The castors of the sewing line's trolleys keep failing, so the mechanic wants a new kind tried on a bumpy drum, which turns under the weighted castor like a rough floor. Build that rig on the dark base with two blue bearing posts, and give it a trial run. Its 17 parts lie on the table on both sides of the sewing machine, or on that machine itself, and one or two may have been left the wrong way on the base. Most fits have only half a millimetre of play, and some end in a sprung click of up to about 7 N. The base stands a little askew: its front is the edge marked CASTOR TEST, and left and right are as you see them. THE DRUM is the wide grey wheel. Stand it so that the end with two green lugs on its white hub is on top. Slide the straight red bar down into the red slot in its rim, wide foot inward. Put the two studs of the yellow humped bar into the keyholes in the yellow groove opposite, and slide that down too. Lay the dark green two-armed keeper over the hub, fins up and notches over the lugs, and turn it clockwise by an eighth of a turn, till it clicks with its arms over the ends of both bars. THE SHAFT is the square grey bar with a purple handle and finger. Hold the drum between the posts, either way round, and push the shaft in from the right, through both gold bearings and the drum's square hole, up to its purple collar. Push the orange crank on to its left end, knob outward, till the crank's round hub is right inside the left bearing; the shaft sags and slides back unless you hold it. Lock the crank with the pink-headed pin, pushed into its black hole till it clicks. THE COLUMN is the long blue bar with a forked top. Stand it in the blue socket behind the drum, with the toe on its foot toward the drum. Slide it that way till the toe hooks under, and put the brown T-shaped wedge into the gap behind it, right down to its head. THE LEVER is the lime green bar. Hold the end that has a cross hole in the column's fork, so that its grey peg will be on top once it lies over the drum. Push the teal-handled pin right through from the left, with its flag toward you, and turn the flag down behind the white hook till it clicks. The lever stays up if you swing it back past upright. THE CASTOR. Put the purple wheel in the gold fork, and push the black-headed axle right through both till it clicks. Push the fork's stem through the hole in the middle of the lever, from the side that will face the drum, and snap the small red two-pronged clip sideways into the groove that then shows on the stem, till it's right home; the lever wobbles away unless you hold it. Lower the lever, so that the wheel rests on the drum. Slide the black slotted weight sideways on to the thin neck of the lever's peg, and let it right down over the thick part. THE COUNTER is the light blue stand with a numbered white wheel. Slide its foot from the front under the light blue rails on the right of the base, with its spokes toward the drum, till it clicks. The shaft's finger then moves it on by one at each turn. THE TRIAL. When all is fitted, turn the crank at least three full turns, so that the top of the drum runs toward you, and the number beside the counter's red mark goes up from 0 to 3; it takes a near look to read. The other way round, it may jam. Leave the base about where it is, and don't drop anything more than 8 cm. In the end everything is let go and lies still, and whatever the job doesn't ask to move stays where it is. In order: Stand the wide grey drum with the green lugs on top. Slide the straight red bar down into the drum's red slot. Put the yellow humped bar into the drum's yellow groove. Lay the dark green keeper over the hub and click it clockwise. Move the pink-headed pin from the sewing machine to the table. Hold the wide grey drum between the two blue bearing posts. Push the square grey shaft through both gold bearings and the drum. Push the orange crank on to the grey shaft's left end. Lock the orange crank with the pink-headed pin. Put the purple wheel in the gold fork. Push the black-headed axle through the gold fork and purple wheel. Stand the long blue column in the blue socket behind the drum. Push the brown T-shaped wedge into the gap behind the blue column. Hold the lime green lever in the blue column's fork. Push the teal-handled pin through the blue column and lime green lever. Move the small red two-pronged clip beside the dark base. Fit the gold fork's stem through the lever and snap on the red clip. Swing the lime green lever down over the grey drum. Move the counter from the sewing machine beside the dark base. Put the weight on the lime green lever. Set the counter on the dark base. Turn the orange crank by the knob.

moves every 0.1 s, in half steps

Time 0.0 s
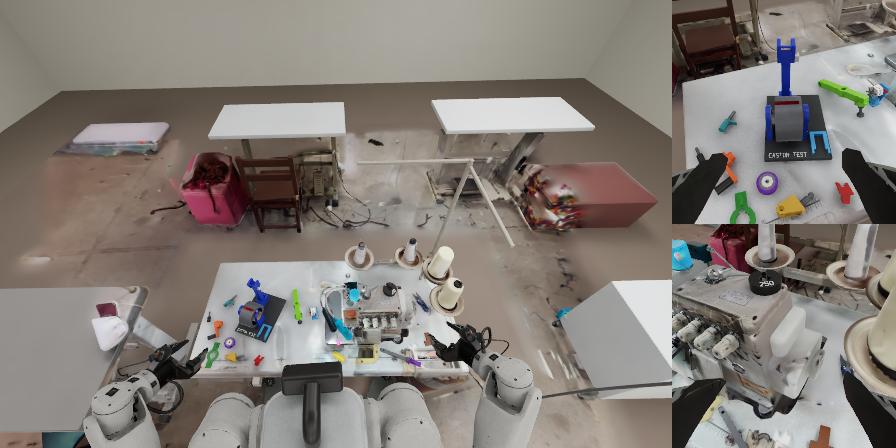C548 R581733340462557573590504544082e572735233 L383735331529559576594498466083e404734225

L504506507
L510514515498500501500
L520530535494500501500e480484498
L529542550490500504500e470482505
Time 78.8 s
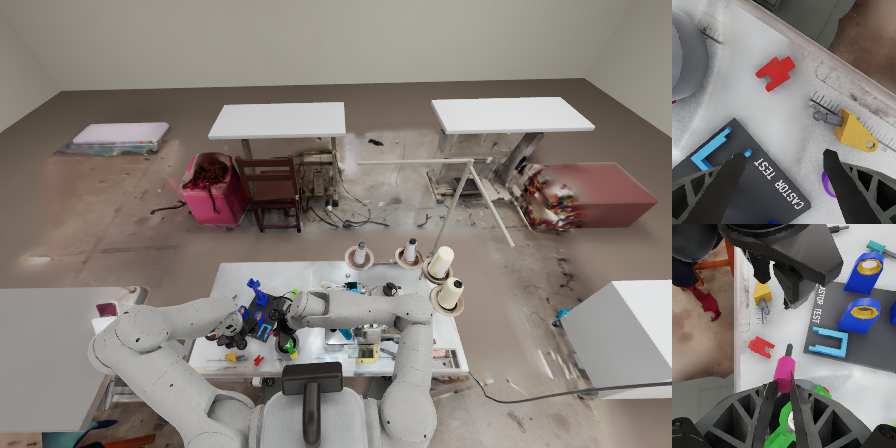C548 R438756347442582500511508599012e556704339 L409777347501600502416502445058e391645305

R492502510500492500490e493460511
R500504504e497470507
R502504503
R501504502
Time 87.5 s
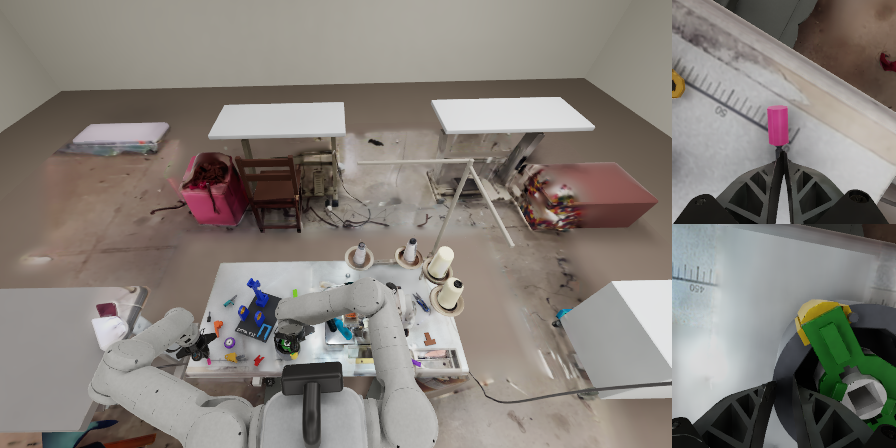C548 R457792350500600500401500486013e524683343 L364802340507599488416500446004e372677298

R498500497498500501487
R498500497500500500487
R498500497500500500487
hold
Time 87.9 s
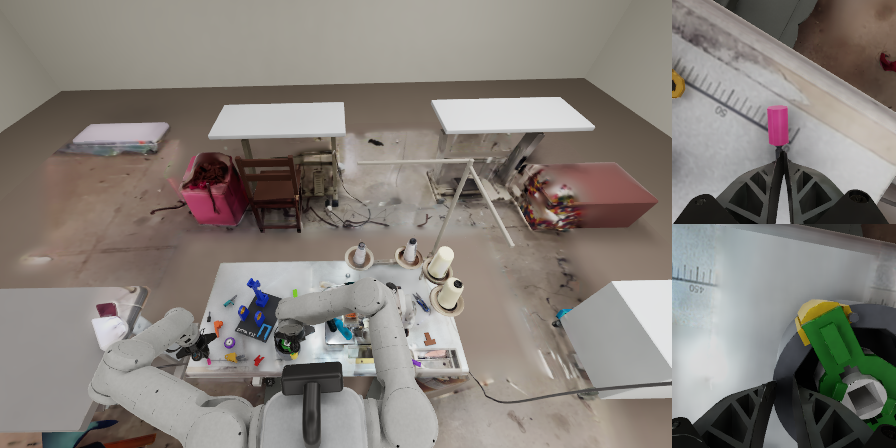C548 R457792350499600500401499486013e525684343 L364802340507599488416500446004e372677298

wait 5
L500500500500500500514
L500500500500500500514
L500500500500500500511
hold
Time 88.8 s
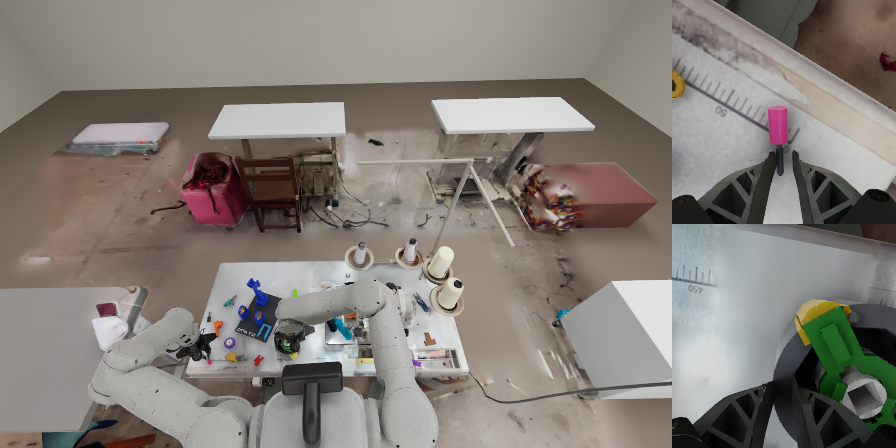C548 R457792350499600500401499486013e524684343 L364802340507599488416500446017e372677298

hold
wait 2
R500490500
R500480500
R496456509506496501490 L498486501500500500506
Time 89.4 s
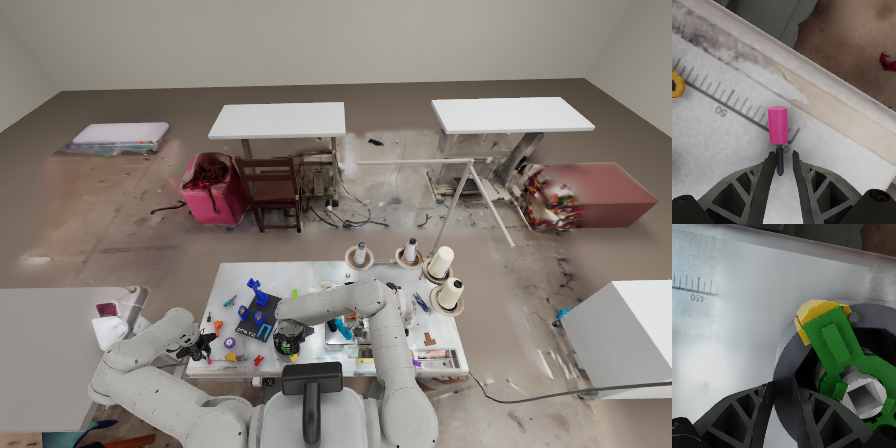C548 R457791348500600498401499486013e525683343 L364802340507599488416500446017e372677298

R493436519509494504490 L497474502500500500506
R478418533524480511490 L506450501496492498509
R465410546537468517490 L512434500494482494506
R455398549546460521490e531446493 L530428495487460487509
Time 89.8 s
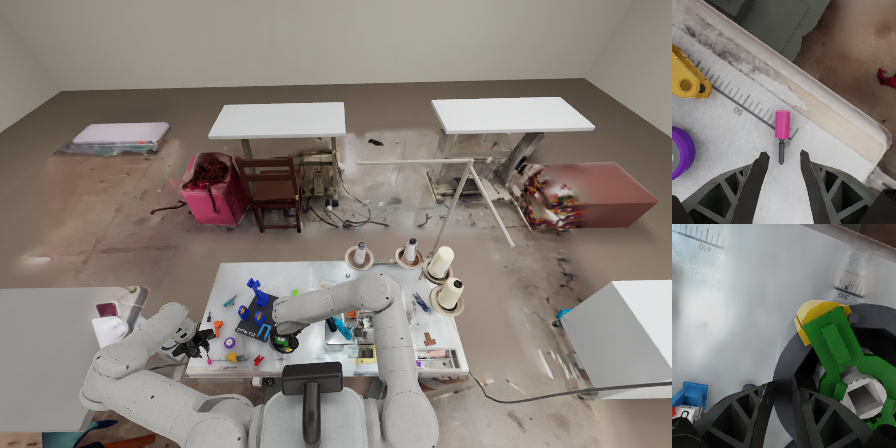C548 R453778353492599513404496471013e527673342 L365794340510599486419499441027e371673295

R452388551550456520490e539452490 L546430483478440481507
R448384549550454523490 L554428480473432479509
R448384549550452523490 L557426481470428479506
R454388550549456521490 L564420493470426479509
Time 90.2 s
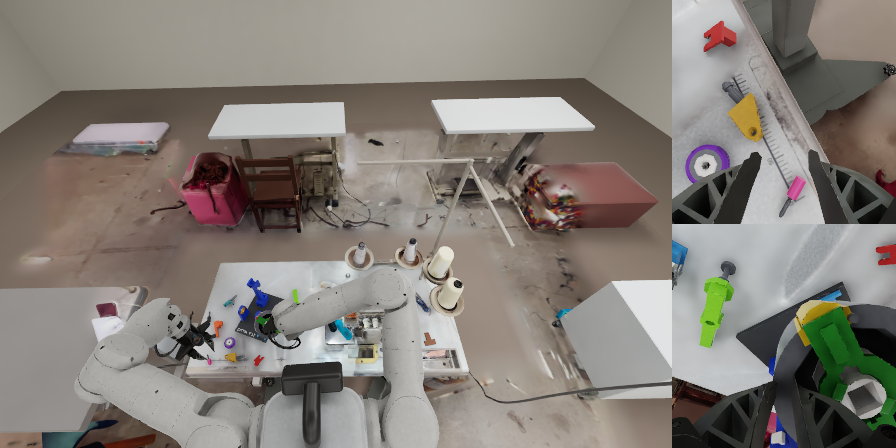C548 R442756362468586539421498439013e534663340 L377780336535591479456496410038e375665297

R455390549549456521490e547474489 L569416501469424477507e494478468
R464408544542464518490e545488493 L578412512469426477510e489484455
R472424534531472516490 L589412522471426473506
R480446524521482511490 L587414530470428474509
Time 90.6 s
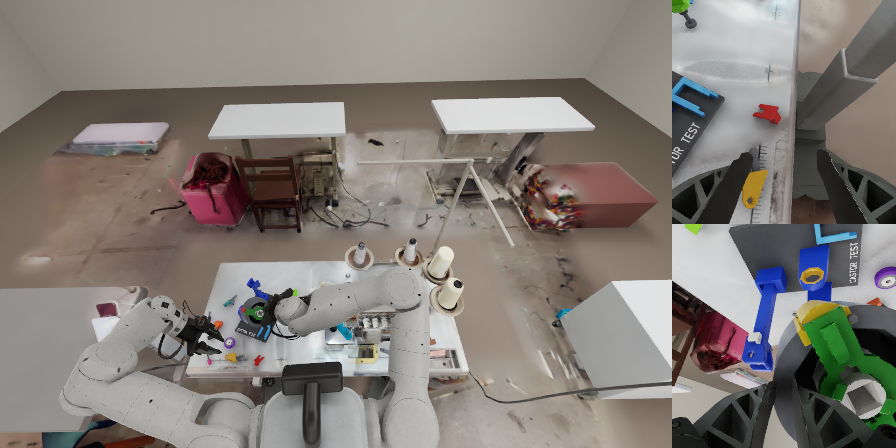C548 R433738369443566549442510419013e542660338 L395761339563577488516472405050e374659290

R493462526516492507490 L586418536471428476506
R496480517509496504490 L583420542470428479509
R501488513 L579422547470430479507
R502490511 L564434550477444482510
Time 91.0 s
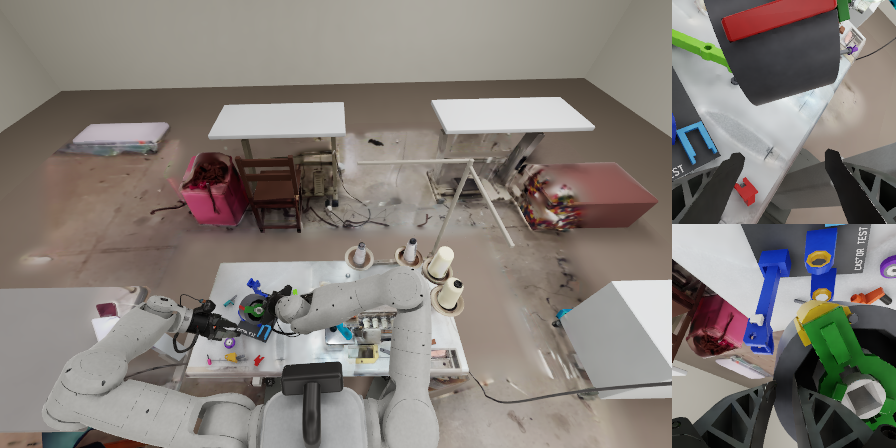C548 R432735370440563550445512418013e543659338 L412745348575565508553447433062e376652284

R503490512 L551446548480454484506
R503490512 L533466538486470490509
R501492509 L520480525492484495506
R500494504 L510490512496494498500
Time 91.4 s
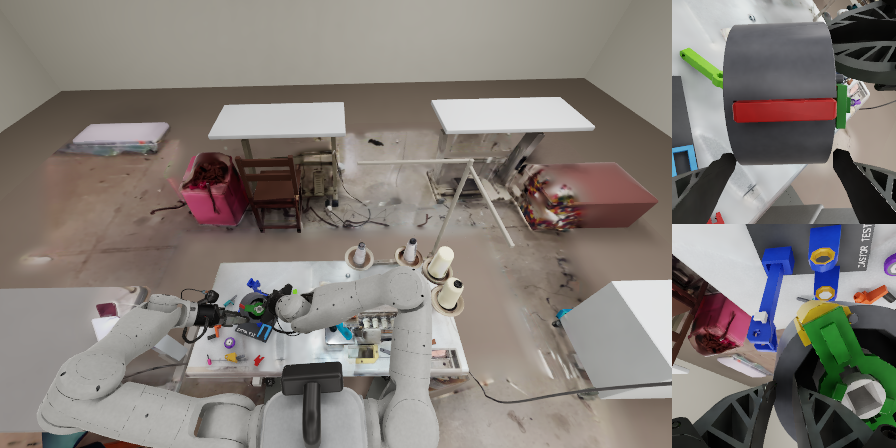C548 R432734371441563550444513418013e543658338 L417739355576562518561439450071e378649282

R500496504 L507496503
hold
hold
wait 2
L513508501
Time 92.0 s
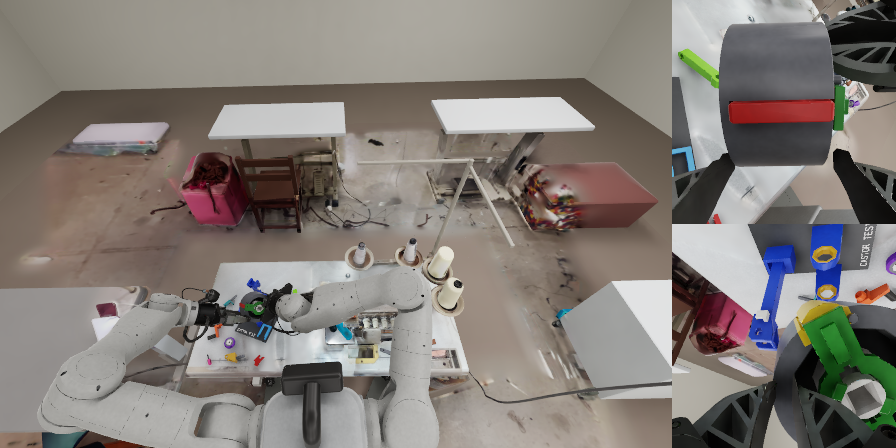C548 R432734372441562551444513418013e543658338 L418739356577562518561438450071e378649283

L524516504502500499500
L534526505
L539530506501502497500
L535528504
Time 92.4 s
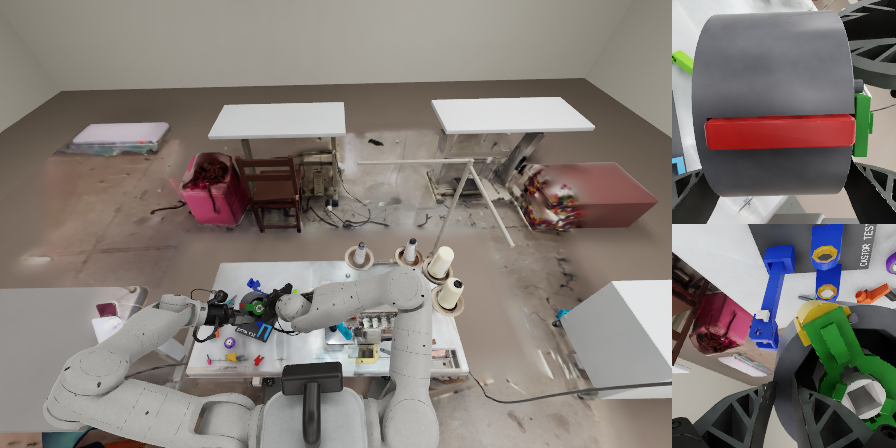C548 R432734372441562551444513418013e543658338 L424744357577561518561439449071e377652285

L530524503
L517512501499500498472
L508504497499500498472
L502502499500500500483
